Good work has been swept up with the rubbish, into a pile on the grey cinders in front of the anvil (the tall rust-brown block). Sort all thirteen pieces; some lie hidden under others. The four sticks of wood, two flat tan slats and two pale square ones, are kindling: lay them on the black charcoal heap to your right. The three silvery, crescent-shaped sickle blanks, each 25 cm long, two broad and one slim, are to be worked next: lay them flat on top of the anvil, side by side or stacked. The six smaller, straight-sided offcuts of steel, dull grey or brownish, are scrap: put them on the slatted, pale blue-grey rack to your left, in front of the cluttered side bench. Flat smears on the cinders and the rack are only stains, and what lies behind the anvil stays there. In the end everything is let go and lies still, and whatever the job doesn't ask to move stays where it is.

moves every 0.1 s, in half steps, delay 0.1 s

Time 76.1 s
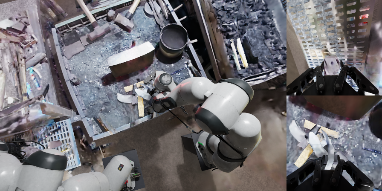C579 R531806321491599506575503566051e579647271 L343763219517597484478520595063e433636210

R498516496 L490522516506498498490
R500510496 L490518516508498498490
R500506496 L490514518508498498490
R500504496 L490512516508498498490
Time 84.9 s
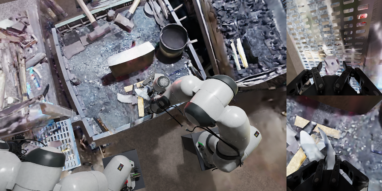C579 R529819321490599507576503565032e572657278 L341766221518597486477517596081e431638211

R504498494
R504498494
R504498494
R504498494
R504498494
R502478498
R500460502
R496446514
R491432526
R489418532498500498490
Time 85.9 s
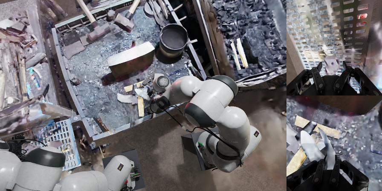C579 R529818321491599507576503565032e572656277 L341766221518597486477517596081e431638211

R487408534496500496490
R493402526494500492490
R498400516494500488490
R500400510494500486490
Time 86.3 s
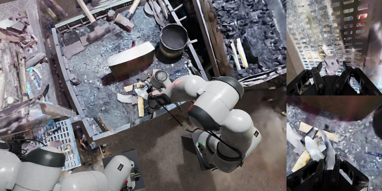C579 R527810325493600503576503565032e575652274 L341766221518597486477517596081e431638211

R504400504494500486490
R504420506496500490490
R508440508500500492490
R510458510
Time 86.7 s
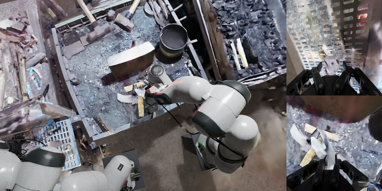C579 R526801324498600499576502565032e576647269 L341766221518597486477517596081e431638211

R512470510
R510474510
R510472510
R508472510
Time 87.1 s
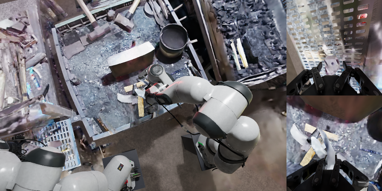C579 R527800325500600499576501565032e577646268 L341766221518597486477517596081e431638211

R504476506
R500482502
R500492498
R502502496
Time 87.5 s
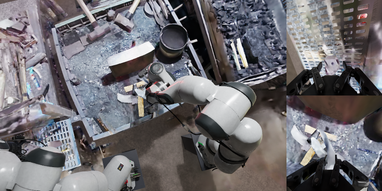C579 R527796326500600500576500565032e578644267 L341766221518597486477517596081e431638211

R504508496
R504508496
R504506498
R500506500
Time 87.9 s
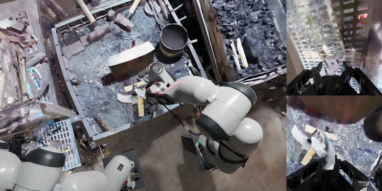C579 R527796326501600500576499565032e579644266 L341766221518597486477517596081e431638211

R498504502
R498502504
R498502504
R490484506500492502490 L502470500
R484464506500484502490 L502440500
R472432509500474502490 L522418502504514502500
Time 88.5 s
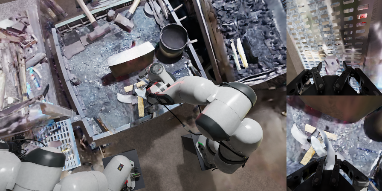C579 R528796325501600500576499565032e579643266 L341765221518597486477518596081e431637211

R464406509498464502490 L542404503508526504500
R456378507498456502490 L570422504514544504500
R452362507496450502490 L594444506518558502500
R450356507496446500490 L612468506520566500500
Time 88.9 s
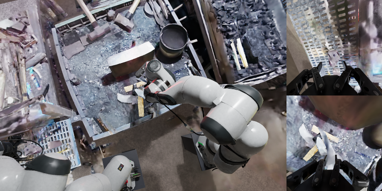C579 R523785327501600501564499577032e582640263 L345753222515598486489515598081e439633206

R452356509496446500490 L618482505522570502500
R450370521496444500490 L618488507522572502500
R449384531496444500490 L620490507522572504500
R445406549496444500490 L630486509522572506500
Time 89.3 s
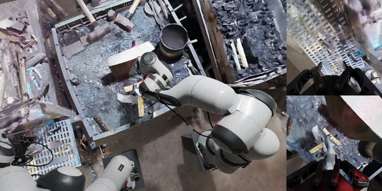C579 R515765328500600501542499591032e587635258 L361749223514598490522507597081e453627198

R439424563496444500490 L640482513522572508500
R432448582496442500490 L660480518520570510500
R424468598496442500490 L675478524520568514500
R416494612496444498490 L679482538520568514500
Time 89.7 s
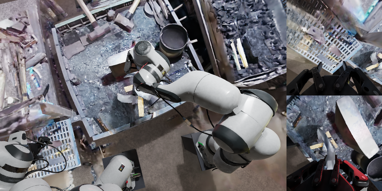C579 R509752336500600502516498599032e587636259 L380747224512599493553500585081e470625186

R413510622494446498490 L679488548518570514500
R413520622494448498490 L661494554516572512500
R415522618494450500490 L643500559512572508500
R420520610494456500490 L625508565508574506500
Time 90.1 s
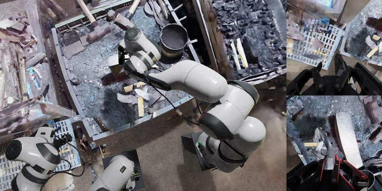C579 R499751351501600503491497600032e580645269 L405745232507600496578497562081e489629170

R426514602492460502490 L614514573506574504500
R432514590492464502490 L604524586506574504500
R438516581492464502490 L598530596508572504500
R447524567494468504490 L586542606510572504500
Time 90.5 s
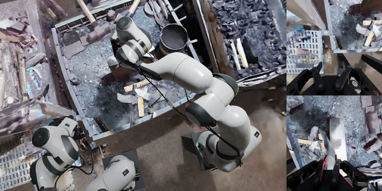C579 R491752364502600502473498596032e572658279 L422748242502600495595499530081e491633160

R455532557494472504490 L579550612512570502500
R467536541494480504490 L562558609508564498500
R477534529494486504490 L550564605504560494500
R484530518494490504490 L534562591502550492500
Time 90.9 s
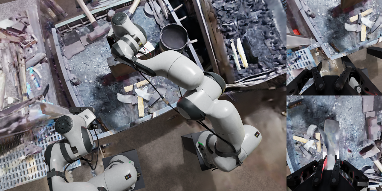C579 R486757371502600503463498593032e568670284 L434753256497600499600503496081e484631162

R488524512492492504490 L524556583500542492500
R492518506492492504490 L514544570500532492500
R492516504492492504490 L509536562500526494500
R494514504494492504490 L507526552502520494500
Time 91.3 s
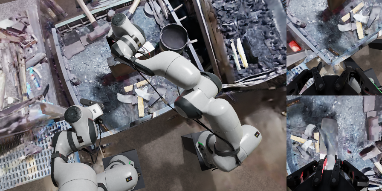C579 R485760373502600503462498593032e566675286 L437760265497600498597502475081e476626175

R494514504494494504490 L507522544504516494500
R494510504494494504490 L507516536504512494500
R492508504494494504490 L505514532504510494500
R492508504494494506490 L505510526504508494500
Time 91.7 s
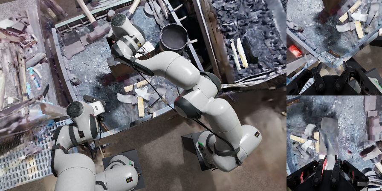C579 R485761373503600502462499592032e566675286 L438763269497600498595502468081e473625182

R492508504494494506490 L504508522504506494500
R492508504494494506490 L504508520504504494500
R494506504494494504490 L504508520506502494500
R496504504496496502490 L504506518506502494500
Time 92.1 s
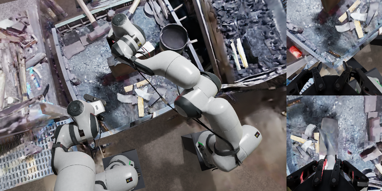C579 R484762373501600501461499592032e567676286 L438763270497600498594502466081e472625183

L504508518504502494500
L502508514
R498502496 L500506510
R500502496 L498504506
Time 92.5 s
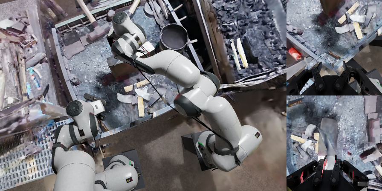C579 R484762374500600500459500591032e567678288 L439764272499600499594500466081e472624185

R500500494
R500500496
R500500496
R500500496 L502496498
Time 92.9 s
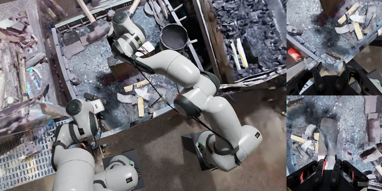C579 R484762374500600500459500591032e567678288 L438764273500600499594500465081e471624186

R500500496 L502496498
R500500496 L502496498
R500500496 L502496498
R500500496 L502496498
L500496498
L500496498
L500496498
L500496498
L500496498
L500496498
hold
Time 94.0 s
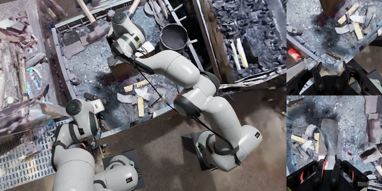C579 R484762373500600500459500591032e566678288 L438764273500600499594500465081e471624186

hold
L502500496
L502502494
L502502494
L502502494
L502502496
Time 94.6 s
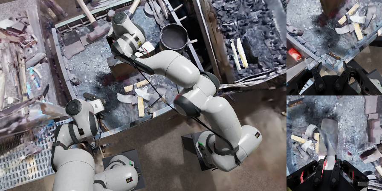C579 R484762373501600500459500591032e566678288 L438764273500600500594500466081e472624186

hold
hold
hold
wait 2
R502500500500502500518 L526508509500502500500
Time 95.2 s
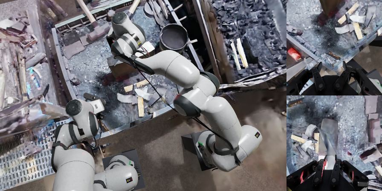C579 R484762373501600500459500591032e566678288 L438764273500600499594500466081e472624186

R502498500500502500518 L550516521500504502500
R502498500500500502518 L591530538500506506500
R500498498500500502510 L617542553502504512500
R496476494 L639554565502502518500
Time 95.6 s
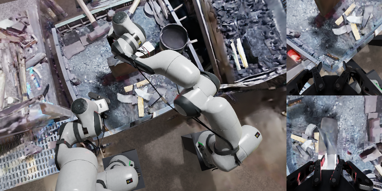C579 R485761374501600500459500591050e567677287 L446765275499600499593501462081e472624187

R496454496 L650566571502498520500
R526432493498504502500 L652574575500502520500
R558418487498506502500 L652578581500506516500
R608438480496512502500 L654578589498514508500
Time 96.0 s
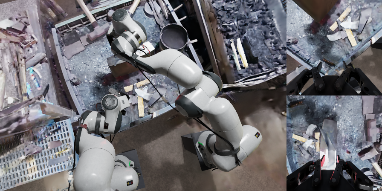C579 R486754374501600502460499592050e569673286 L468770281489599501592511462081e475624195

R643462473496516502500 L660580592496518502500
R667486466496518502500 L664582592494520500500
R673502460496518502500 L666584590494518500500
R671506456498516504500 L670586588494516502500
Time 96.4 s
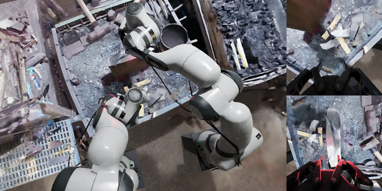C579 R506747374502600501467500595050e579656282 L490777292485599502587514453081e477627213

R665506456498516504500 L670586584496516504500
R659502458500514506500 L668584582496516504500
R655498463500512506500 L664584578494518502500
R651496467502512506500 L650588573494518498500
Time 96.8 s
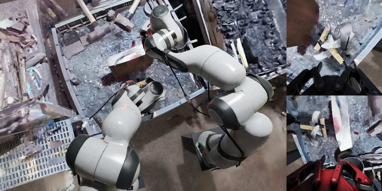C579 R534747369503600499479502598050e592642273 L513785302483599502582515444081e481635231

R649496471502510506500 L636592569494518496500
R647496473504510506500 L611600560494516496500
R646496477504510506500 L593604550494516496500
R646494479504510506500 L567602537496510498500
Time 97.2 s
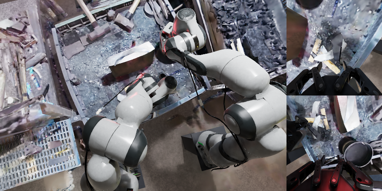C579 R560747365503600498488502599050e602634265 L531793310484599501576513436081e487645244

R644492483504510506500 L547600529498506498500
R634492487504510506500 L526588519
R626492491506508506500 L516578516
R604492496506506506500 L514564514
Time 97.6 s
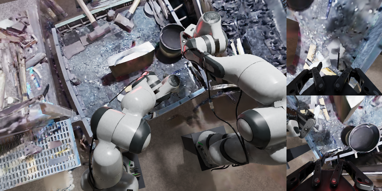C579 R585747361502600497497503600050e610629257 L536803312485599499574511433081e490653252

R584492500506504506500 L514556512
R556492505506500504500 L518550510
R538492509506498504500 L518548510
R514492514506496504500 L520544508
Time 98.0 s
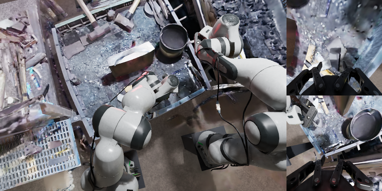C579 R601747358501600497503503600050e614627253 L535807313484599499573511433081e490656254

R500494518506494502500 L520540508
R490494522506494502500 L520538508
R488494522506492502500 L520536508
R489492524506492502500 L520536506e512526516
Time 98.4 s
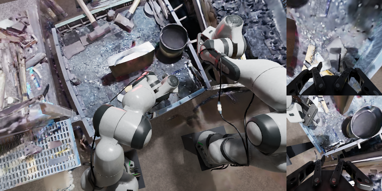C579 R603747357501600497504503600050e615627252 L535808313484599499573511433081e491657255

R489492524506492502500 L518534504
R488494520504494502500 L512526502
R490496514 L506514502
R494496512
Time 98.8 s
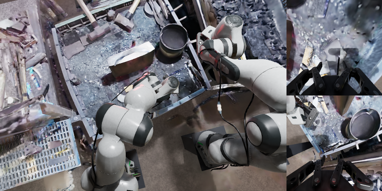C579 R602746359501600500501500600050e615627251 L537813314485599500574511433081e492659256

R498498510 L498494502
R500500508 L496490500
R502502504 L496492498
R500504502 L496492496
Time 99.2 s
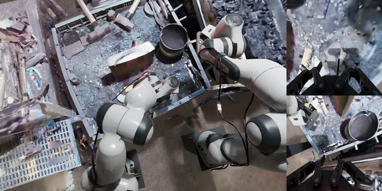C579 R602745360500600501501499600050e615627252 L538813314486599500574511434081e492661257

R500506500 L496492496
R500506500 L496492496
R500504500 L496492496
L496494494
L496496494
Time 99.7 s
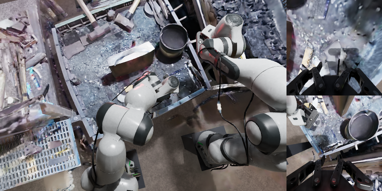C579 R602746360500600500501500600050e614627252 L538813315486599501574511434081e492660257

L496498492
L496500492
L498500494
hold
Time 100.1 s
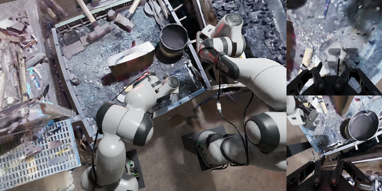C579 R602746360500600500501500600050e614627253 L537812314485599501574511434081e492660257

hold
hold
hold
L502506502500500500507
L502512500500500500507
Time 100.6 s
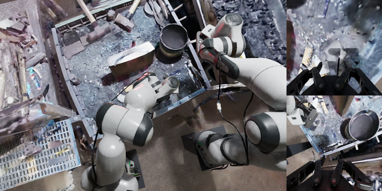C579 R602746360500600500501500600050e614627253 L537812314485599501574511433081e492660256

L504518500500500500506
L506524500
L508528500
L508532502
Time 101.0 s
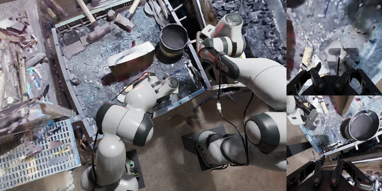C579 R602746360500600500501500600050e614627253 L537813313485599500574512434087e492660256

L508536502
L508540504
L508540506
L508538508
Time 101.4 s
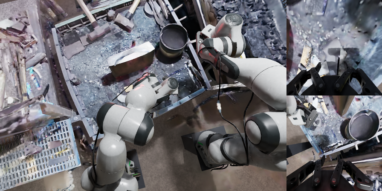C579 R602746360500600500501500600050e614627253 L536815312485599500574511434087e493661257

L508538510
L508538512
L510540514
L510542514
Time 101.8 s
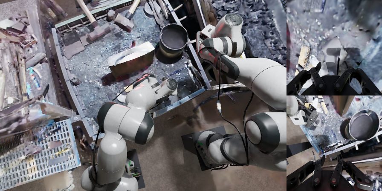C579 R602746360500600500501500600050e614627253 L536818312485599500574511434087e493662258

L512540516
L512536516
L512534516
L512530516
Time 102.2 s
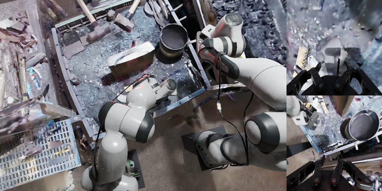C579 R602746360500600500501500600050e614627253 L535820312485599500574511434087e494664259

L510530516
L510530516
L510530516
L512532516
